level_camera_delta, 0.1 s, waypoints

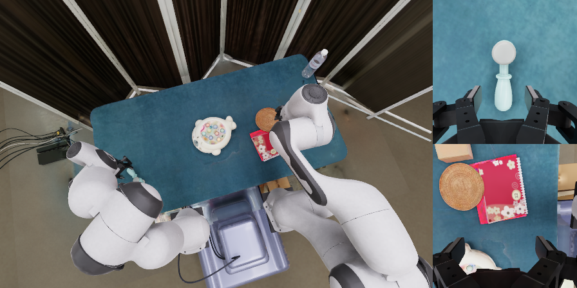R 268 852 256, 1 100 -1, 22 -1 -98, 85. L -464 1063 89, 19 97 -17, -67 0 -74, 52. Camera 1164, 0 98 22, 100 0 0

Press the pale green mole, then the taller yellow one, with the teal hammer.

L504530496500500500501
